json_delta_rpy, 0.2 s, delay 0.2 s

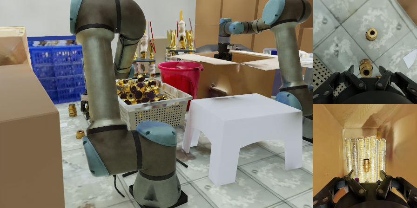R 665 -462 216, -1 0 -100, -4 100 0, 87. L 628 431 40, 0 0 -100, 71 71 0, 88. Camera -580 765 541, 82 -47 -32, -50 -87 0

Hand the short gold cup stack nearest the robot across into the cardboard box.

{"right": {"position": {"x": 0.3, "y": 0.0, "z": 43.1}, "grip": 1.00}, "left": {"position": {"x": 0.8, "y": 0.1, "z": 0.6}, "rotation": {"roll": -0.1, "pitch": -0.2, "yaw": 0.0}}}
